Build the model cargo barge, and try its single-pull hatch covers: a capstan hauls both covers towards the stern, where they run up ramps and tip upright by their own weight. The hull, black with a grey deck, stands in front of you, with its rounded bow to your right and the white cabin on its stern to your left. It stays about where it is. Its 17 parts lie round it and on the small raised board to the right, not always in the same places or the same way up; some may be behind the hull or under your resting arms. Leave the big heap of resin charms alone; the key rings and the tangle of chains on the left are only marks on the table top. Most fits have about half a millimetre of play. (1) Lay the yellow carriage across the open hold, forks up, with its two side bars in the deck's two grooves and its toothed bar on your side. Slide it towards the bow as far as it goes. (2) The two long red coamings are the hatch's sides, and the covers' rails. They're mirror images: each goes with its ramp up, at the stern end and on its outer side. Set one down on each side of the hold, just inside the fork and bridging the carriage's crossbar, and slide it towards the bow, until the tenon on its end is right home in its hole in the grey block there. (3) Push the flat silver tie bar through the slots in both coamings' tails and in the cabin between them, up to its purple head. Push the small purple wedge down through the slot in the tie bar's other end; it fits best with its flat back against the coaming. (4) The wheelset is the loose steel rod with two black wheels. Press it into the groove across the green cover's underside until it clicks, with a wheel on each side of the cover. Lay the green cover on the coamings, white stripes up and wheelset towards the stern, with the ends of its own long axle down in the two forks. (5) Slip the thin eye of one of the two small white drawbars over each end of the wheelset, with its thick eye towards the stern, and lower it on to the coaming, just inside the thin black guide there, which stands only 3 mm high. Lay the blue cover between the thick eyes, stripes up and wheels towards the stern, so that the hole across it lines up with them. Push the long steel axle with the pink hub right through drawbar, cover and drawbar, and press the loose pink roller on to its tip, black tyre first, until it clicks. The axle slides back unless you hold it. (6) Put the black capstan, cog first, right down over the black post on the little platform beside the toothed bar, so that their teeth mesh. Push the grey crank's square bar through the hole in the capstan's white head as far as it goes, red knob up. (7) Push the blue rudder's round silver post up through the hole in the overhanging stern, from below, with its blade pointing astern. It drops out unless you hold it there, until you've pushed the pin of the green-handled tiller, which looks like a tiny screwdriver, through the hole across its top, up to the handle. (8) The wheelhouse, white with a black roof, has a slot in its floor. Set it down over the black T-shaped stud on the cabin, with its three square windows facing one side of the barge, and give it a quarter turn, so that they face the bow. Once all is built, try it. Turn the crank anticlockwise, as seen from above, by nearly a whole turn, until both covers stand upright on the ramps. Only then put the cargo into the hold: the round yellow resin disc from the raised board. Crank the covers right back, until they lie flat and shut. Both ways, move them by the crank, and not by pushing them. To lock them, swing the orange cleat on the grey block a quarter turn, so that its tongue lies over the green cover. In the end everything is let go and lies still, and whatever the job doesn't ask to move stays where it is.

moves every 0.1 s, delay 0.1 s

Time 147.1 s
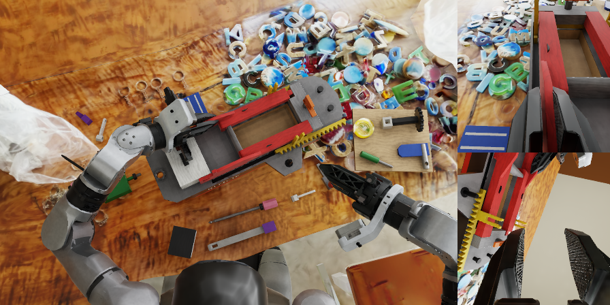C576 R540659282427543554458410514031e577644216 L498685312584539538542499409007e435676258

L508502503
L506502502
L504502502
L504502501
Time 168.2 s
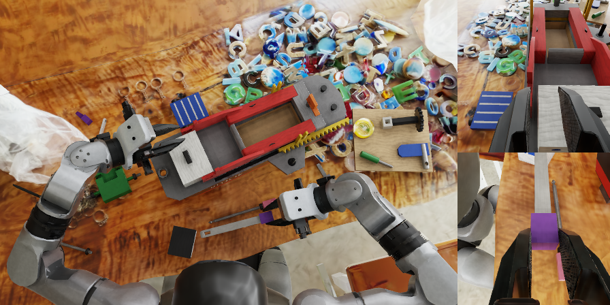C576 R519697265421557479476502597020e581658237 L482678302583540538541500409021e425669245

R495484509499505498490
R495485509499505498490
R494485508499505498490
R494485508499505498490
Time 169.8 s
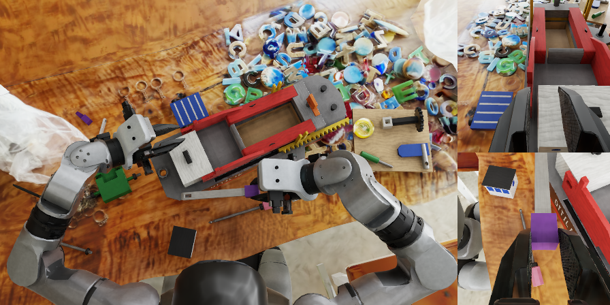C576 R512678276426567494497505600020e575652247 L482678302583540538541500409021e425669245

R497488508499504499490
R497488508499504499490
R496487509500505499490
R496487509500505499490
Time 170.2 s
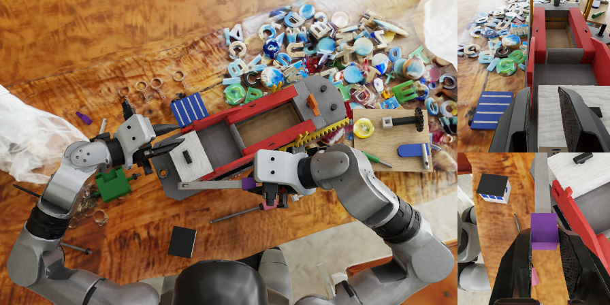C576 R510674278427568497501506600020e573650249 L482678302583540538541500409021e425669245

R499493506500504499490
R500496503
R499497502
R499497501
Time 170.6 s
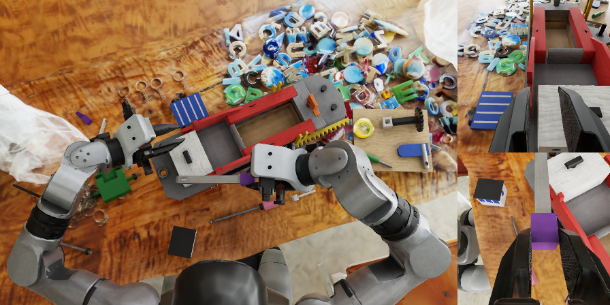C576 R510673279428569499505506600020e572649250 L482678302583540538541500409021e425669245

R499497501
R499497502
R499497502
R499497502
R499497502
R499497502
R500498502
R500498501
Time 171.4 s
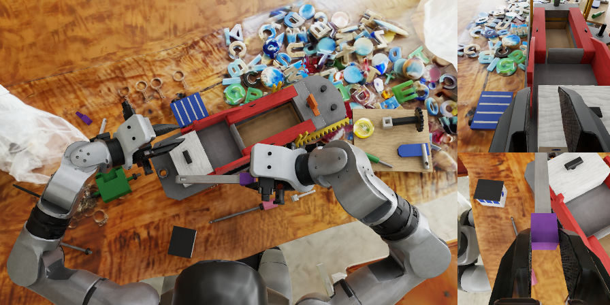C576 R510672279428569499505506600020e572649251 L482678302583540538541500409021e425669246

R500498501
R499498501
R500498501
R500498501
R499498501
R499498501
R499498501
R499498501
R500498501 L503497499501502502511
R499498501 L506494499501504504511
R499498501 L511489497502508510506
R500498501 L513488494502510514500
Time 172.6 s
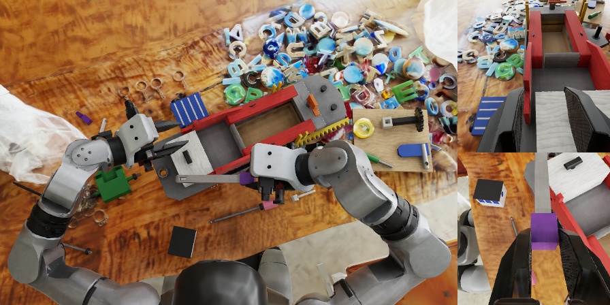C576 R510672279428569499505506600020e572649251 L484674301584542534536505407032e427667248

R500498501 L511490491501510518500
R500498501 L509493488499510519500
R499498501 L505496486496509521500
R499498501 L503497485495508521500
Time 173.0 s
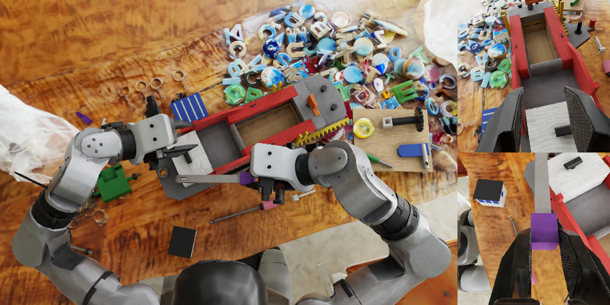C576 R510672279428569499505506600020e572649251 L489667297578558523518514403032e431659255

R499498501 L500500485493506522500
R500498501 L499501485492506522500
R500498501 L497501485491505522500
R499498501 L496501485490505522500
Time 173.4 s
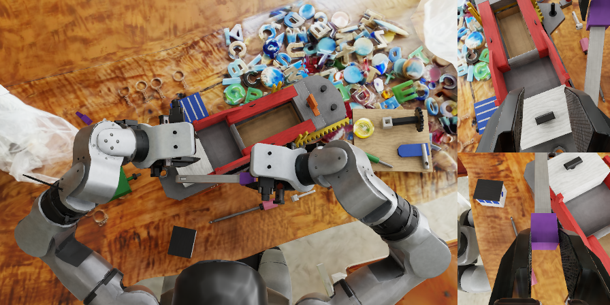C576 R510672279428569499505506600020e572649251 L491664290563577511504512401032e437649258

R499498501 L495503485489504521500
R500498501 L494503486490503519500
R500498501 L494504490492501514500
R499498501 L496507490492502511500
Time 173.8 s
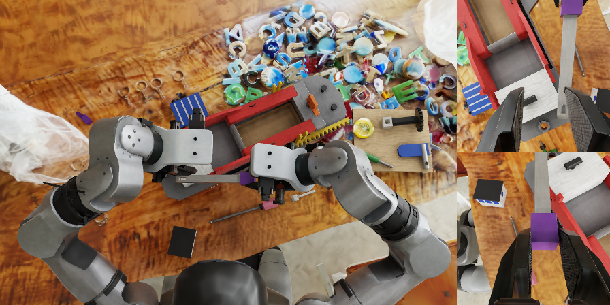C576 R510672279428569499505506600020e572649251 L490662285545589502496504400032e442640257

R499498501 L497509492493501509500
R500498501 L497507493494501508500
R500498501 L498506494495500506500
R500498501 L499506497496500504500
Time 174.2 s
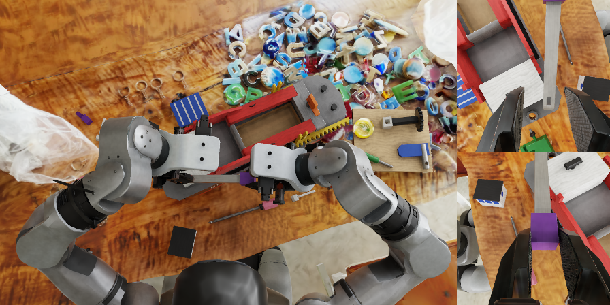C576 R510672279428569499505506600020e572649251 L489664282537593495494498400032e444635255

R499498501 L500507498498499503500
R499498501 L501507498
R499498501 L500506499e503493494
R499498501 L500504501e503492494
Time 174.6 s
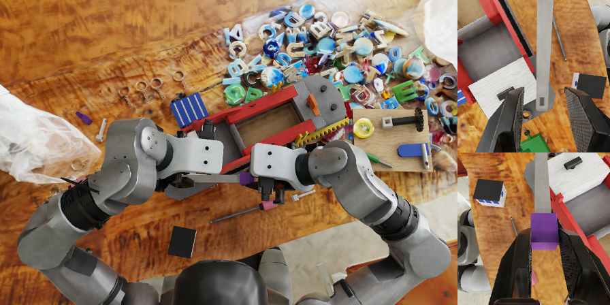C576 R510672279428569499505506600020e572649251 L490666281535594494493496400032e445634254

R500498501 L500504501
L499504503
L499501503
R500498501 L499500503
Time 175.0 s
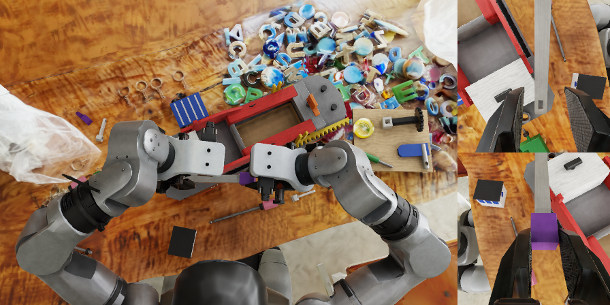C576 R510672279428569499505506600020e572649251 L490667280534594493493495400032e445633253

R500498501 L499500502
L499500502
L499500502
L499500502
L499500502
L500500502
L500499502
hold
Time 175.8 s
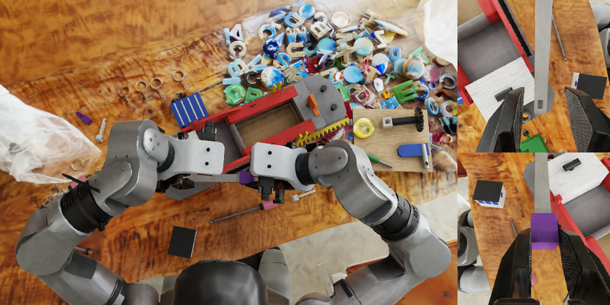C576 R510672279428569500505506600020e572649251 L489667281534594493494495400032e445633253

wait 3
L501502501
L502504501499501500500
L505509500
L507514500
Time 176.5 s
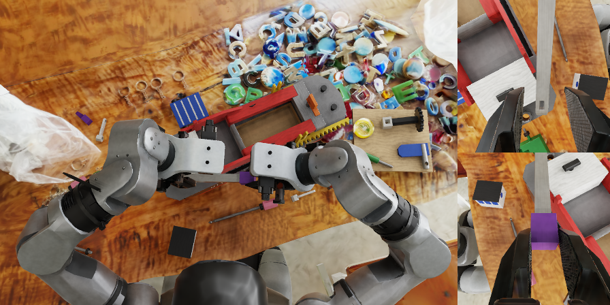C576 R510672279428569500505506600020e572649251 L490668281534594493494495400032e446633253

L505510499
L504510498
L504509498e501498499
L504510498e501498499
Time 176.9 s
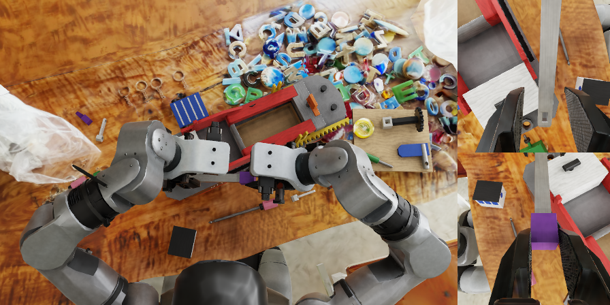C576 R510672279428569500505506600020e572649251 L492671281534594493494495400032e446634254

L502509498
L502508498
L502508498
L502508499
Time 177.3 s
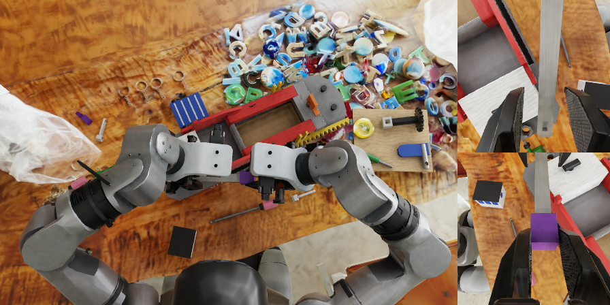C576 R510672279428569500505506600020e572649251 L493673281534594493494495400032e446634254

L502507498
L502505499
L502504498
L501503498500501500469
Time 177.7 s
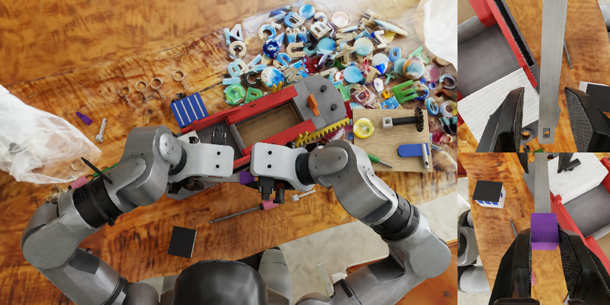C576 R510672279428569500505506600020e572649251 L493675281534594493494495400032e446634255

L501502498500501500469
L501502499500501501482
L501502499500501501487
L500502499500500500487
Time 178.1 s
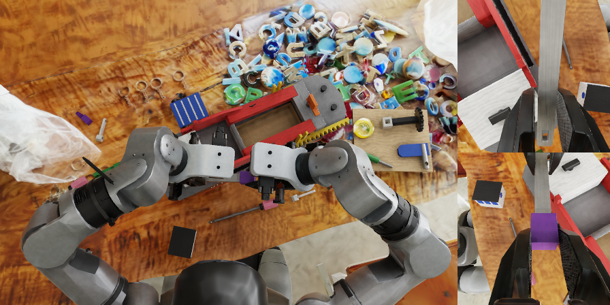C576 R510672280428569500505506600020e572649251 L493675281534594493494495400014e446634255

L500501499500500500487
hold
hold
hold
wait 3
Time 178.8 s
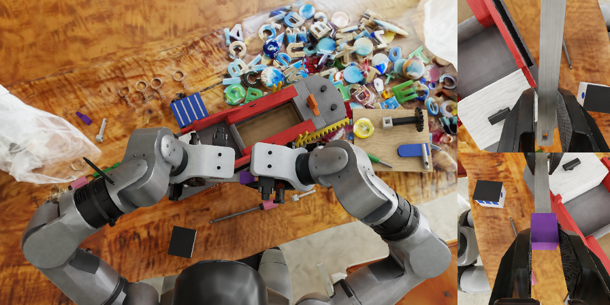C576 R510672279428569500505506600020e572649251 L493675281534594493494495400014e446634255

hold
hold
R500500500500500501516
R500500500500500501516
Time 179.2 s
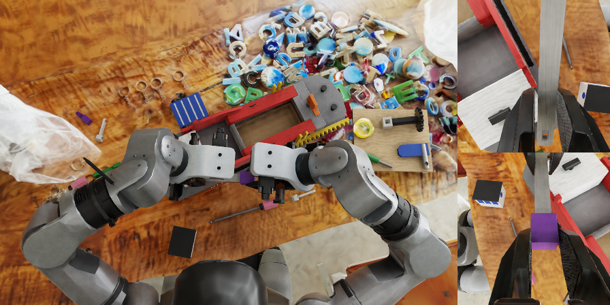C576 R510672280428569500505505600021e572649251 L493675281534594493494495400014e446634255

R499500500499500500514
R500502500
R501503500
R502504500
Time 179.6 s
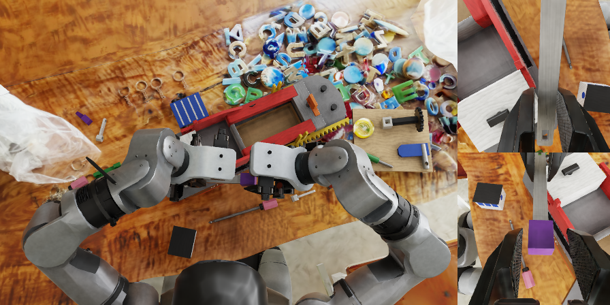C576 R510671280427568500505505600035e572649251 L493676280533594493493495400014e447634255

R501504499
R503503499
R504501499
R508498499
R511495500
R513493500
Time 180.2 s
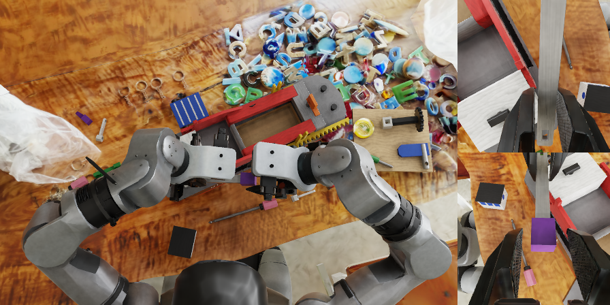C576 R511669279427568500504505600035e572648250 L493676281533594493493495400014e447634255

R513492500
R513492500
R512493501
R511494501
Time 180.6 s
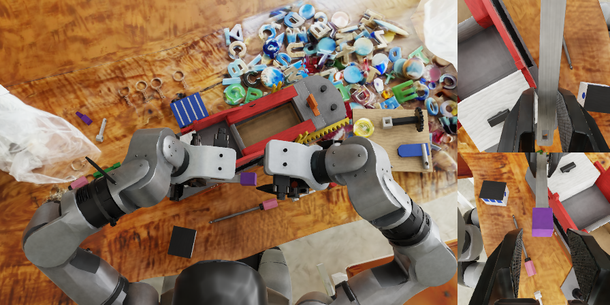C576 R515665279427568500504505600035e573647248 L493676281533594493493495400014e447634255

R508498501
R505501500
R502503500
R501503500
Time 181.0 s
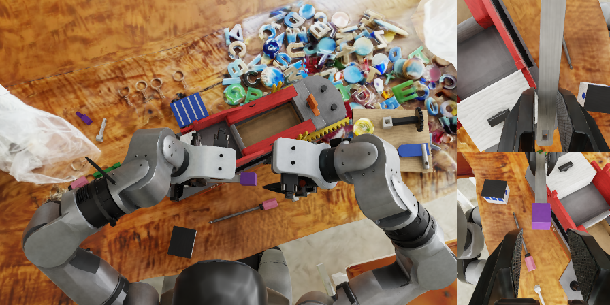C576 R517664279427568500505505600035e573646247 L493676281533594493493495400014e447634255

R501503500
R501503500
R501503500
R501503500
R501503500
R501503500
R501502500
hold
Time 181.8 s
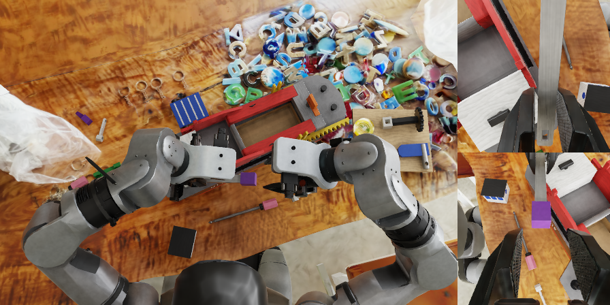C576 R517664279427569500505506600035e573646247 L493676281533594493493495400014e447634255

hold
R500503501501500502525
R500505501501499504525
R500509501502497510513
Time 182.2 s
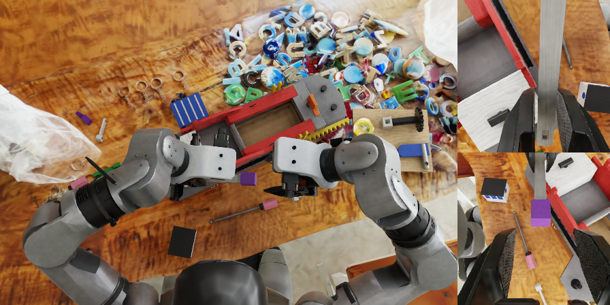C576 R518666280427568500506506600058e574648246 L493676281533594493493495400014e447634255

R498510501502496515500
R498511502503496518500
R495508501505495519500
R496503500505496514500
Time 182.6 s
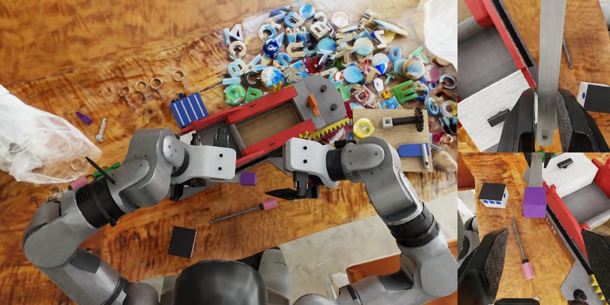C576 R518672281416554498502507600059e577653243 L493676281533594493493495400014e447634255

R496502500505496514500
R497505502505496515500
R498505502503497513500
R498503503504497514500
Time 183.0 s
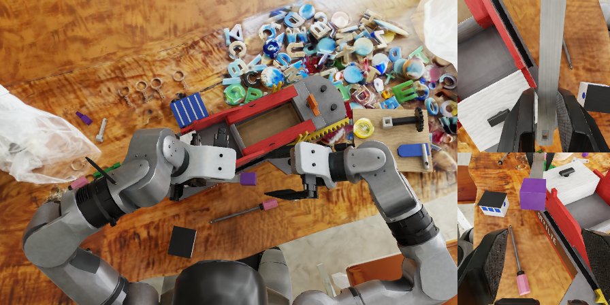C576 R518675281409541496497504600059e579658242 L493676281533594493493495400014e447634255

R498505502503497515500
R499507502503498514500
R499502501503498511500
R499499500502499507500 L501501498500503500490
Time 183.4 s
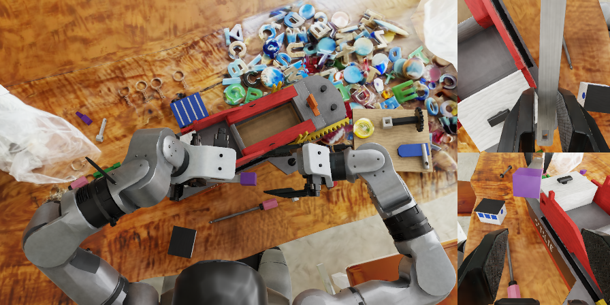C576 R517678283404528495495501600059e579662242 L493676281533594493493495400014e447634255

R499497500501499504500 L502502497501506501490
R499497499 L504504494502511502490
R499497499 L504506491503516504490
R499497499 L505507489504520504490
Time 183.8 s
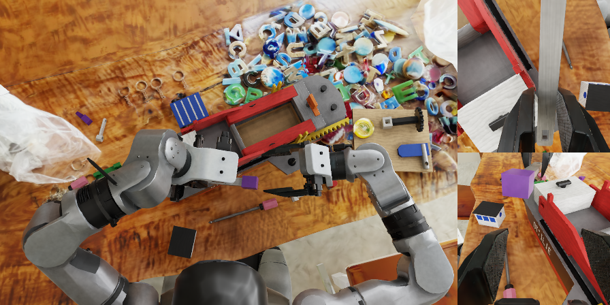C576 R517678283404526495494500600059e579663242 L494676279532594492484497401014e447634255

R499497499 L506507488504522504490
R499497499 L506508488504522504490
R499497499 L506508488504522505490
R499497499 L506507488504522505490
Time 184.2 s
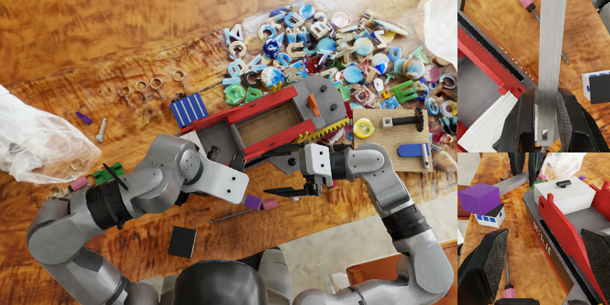C576 R517678283403526495494500600059e579663242 L497678276525596489459500409014e448634256

R499498499 L506507488504522505490
R500498499 L505507488504522504490
L505508489504522504490
L505508489504522504490
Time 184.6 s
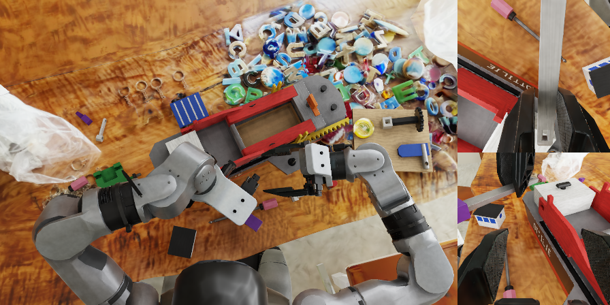C576 R517678283403525495494500600059e579663242 L499680272517598489437502422014e451634257

L505507489504522504490
L502505492503515503490
L502505493503514503490
L503506492502515503490
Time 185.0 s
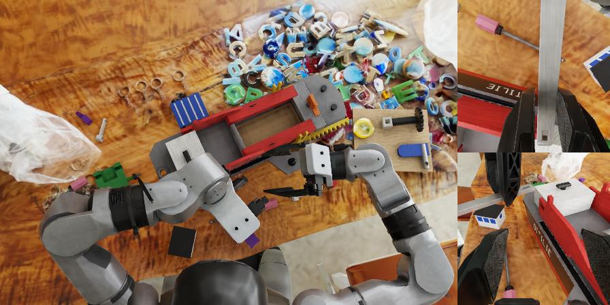C576 R517677283403525495494500600059e579663242 L501682269511599490423502437014e453634258

L503505493502514503490
L502506494502512503490
L502506495502512502490
L502507494502512502490e506496499
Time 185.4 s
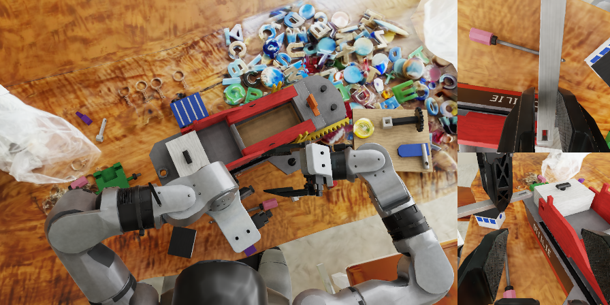C576 R517677283403525495494500600059e580663242 L502684267506599491414501449014e454633259

L501505496501508501490e504495497
L499506498500504502490
L499507498499502501490
L499508499500502501490
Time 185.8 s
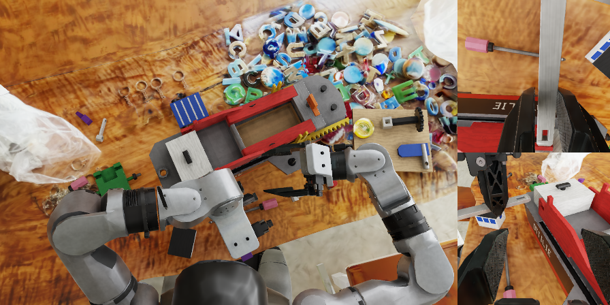C576 R517677283403525495495500600059e580663242 L503685266504600493410501456014e456632259

L499507500500502501490
L498508500
L499507500499502501490
L498507500
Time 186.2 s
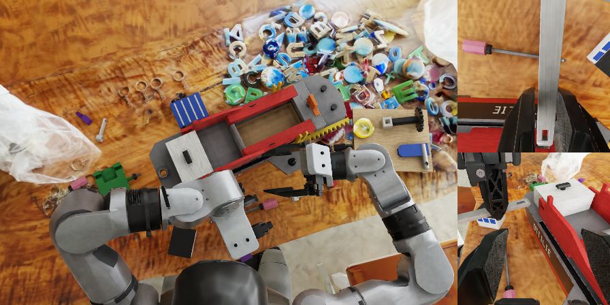C576 R517677283403525495495500600059e580663242 L502687266504600493409500458014e456633259

L499507500
L498507501
L498507501
L498507501e501498499
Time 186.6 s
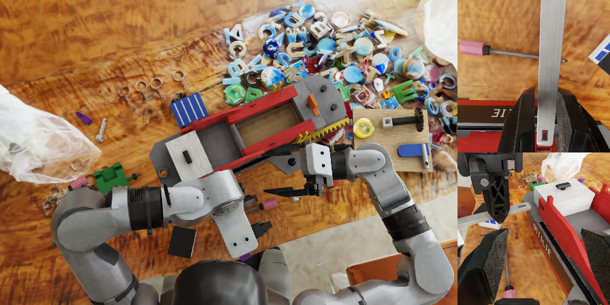C576 R517677283403525495495500600059e580663242 L502688267503600493409500459014e456633260

L498507501e501498499
L498505500
L499504499
L499503499
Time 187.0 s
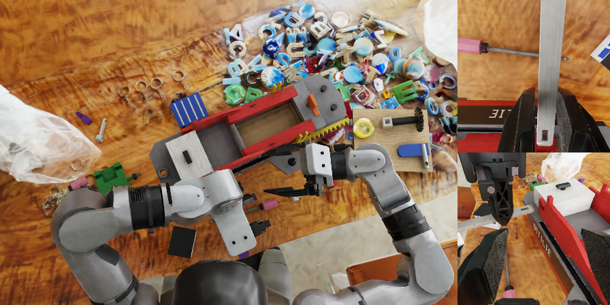C576 R517677283403525495495500600059e580663242 L502690268503600493409500459014e457633259

L499503499
L499503498
L499503498
L499502498
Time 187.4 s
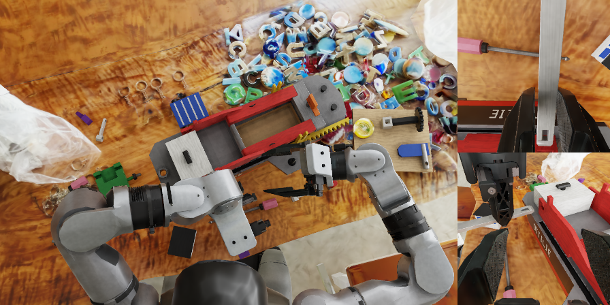C576 R517677283403525495495500600059e580663242 L502690268503600494409500459014e457633260

L499502499
L499502499
L499502499
L499502499
L499502499
L499502499
L499502499
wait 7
L499499502
L499499504
L499499505
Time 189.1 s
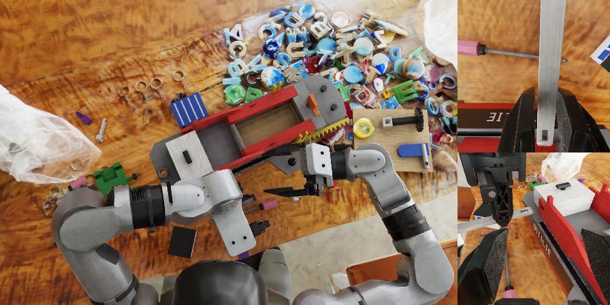C576 R517677283403525495495500600059e580663242 L502691267503600492409500459014e457634260

L499499507
L499498507
L499498506
L499498504
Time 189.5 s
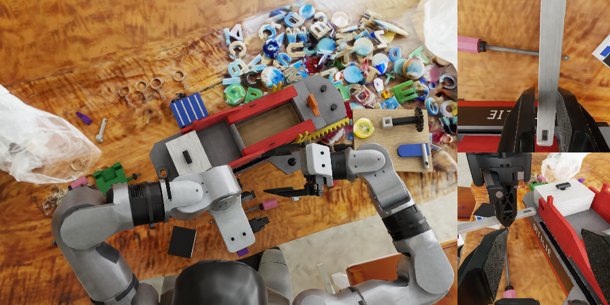C576 R517677283403525495495500600059e580663242 L502691269503600492409500459014e456634260

L500499503
L500499502
L500499502
hold
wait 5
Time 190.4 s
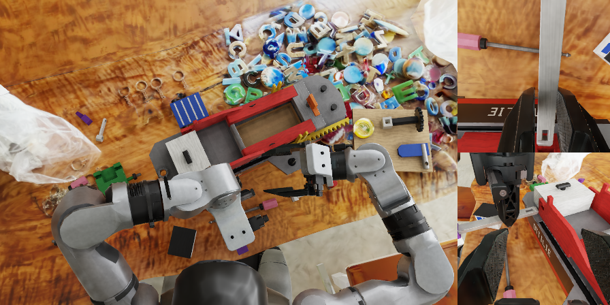C576 R517677283403525495495500600059e580663242 L501690269504600492409500459014e456634260

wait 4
L499499500
L499499501
L498499502
L498500503
L498500504
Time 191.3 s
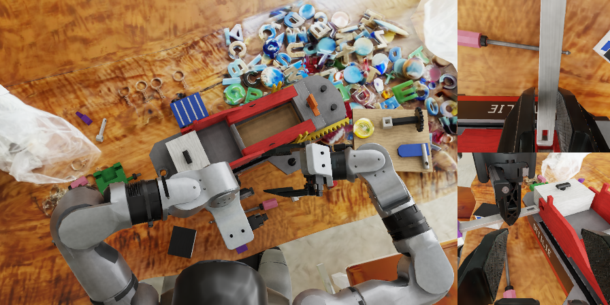C576 R517677283403525495495500600059e580663242 L501690270504600493409500459014e456634260

L498501504
L498500504
L498500504
L498500504
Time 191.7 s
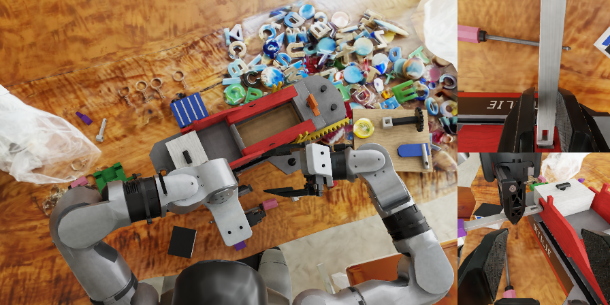C576 R517677283403525495495500600059e580663242 L500690272504600492409500459014e455635260

L498501503e502497498
L498500504e502496498
L498500504
hold
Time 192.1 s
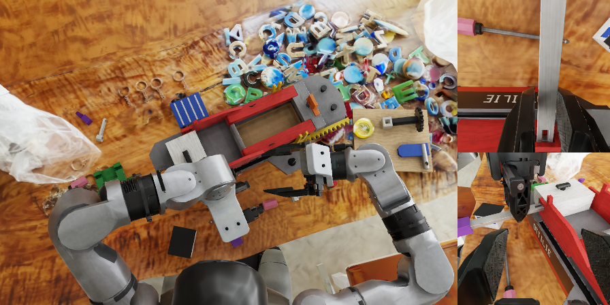C576 R517677283403525495495500600059e580663242 L499690273503600493409499459014e455634260

hold
hold
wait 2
L500500503
L498500506
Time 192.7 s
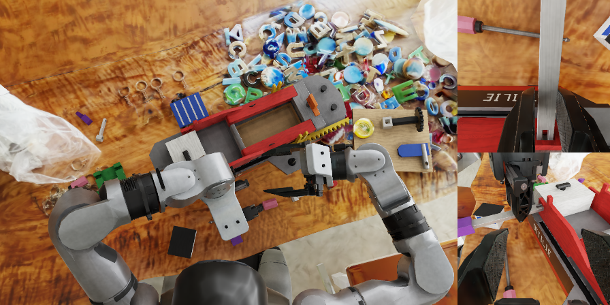C576 R517677283403525495495500600059e580663242 L499690274503600492409500459014e455634260

L497500508
L498500506
L498500507
L498500507
